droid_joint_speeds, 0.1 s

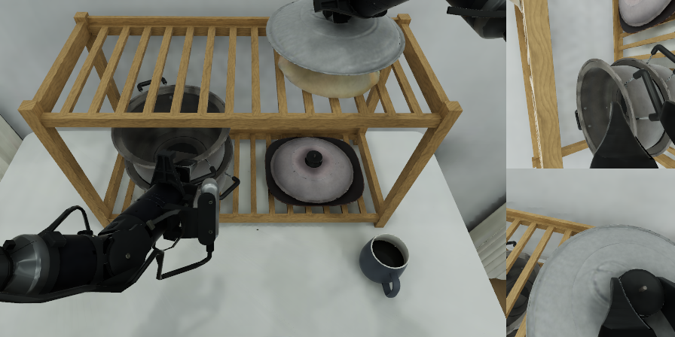R joints 15 109 -113 -1 47 1, 528 -156 475, 74 21 -65, 27 -96 0, 36. L joints -43 92 -34 -46 -36 114, 339 89 286, 84 -29 -45, -45 5 -89, 41. Camera 7 -1 742, 61 -3 -79, -3 -100 1

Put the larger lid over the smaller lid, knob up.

[0.06, -0.57, 0.77, -0.05, -0.18, 0.08, 1.00, 0.00, 0.00, 0.00, 0.00, 0.00, 0.00, 0.58]
